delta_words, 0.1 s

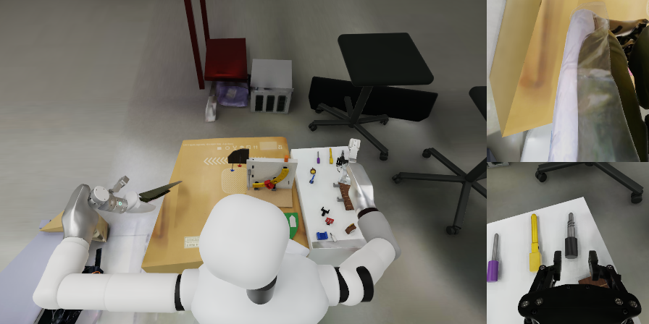R 476 1196 826, 20 61 77, 97 0 -25, 33. L -406 1137 527, 47 86 21, 83 -51 23, 70. Camera 1250, -1 83 56, 100 1 0

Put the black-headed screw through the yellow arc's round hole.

R left 3 away 1 tipaway 0 close 1 L right 0 tipaway 0
